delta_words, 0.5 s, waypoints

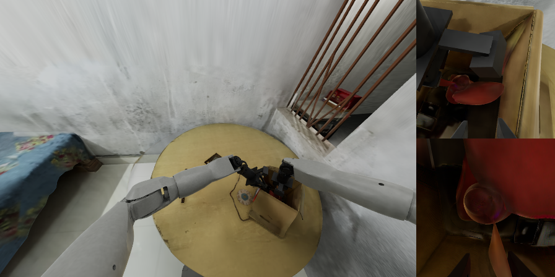R 442 713 334, 14 99 -9, -81 16 57, 29. L 308 622 307, 79 50 -34, -40 1 -92, 23. Base. Camera 817, 0 67 74, 100 0 0

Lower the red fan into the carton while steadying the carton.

R left 2 up 40 tipnear 1 open 1 L left 3 down 8 away 3 ccw 1 tipleft 1 open 1 B500500500
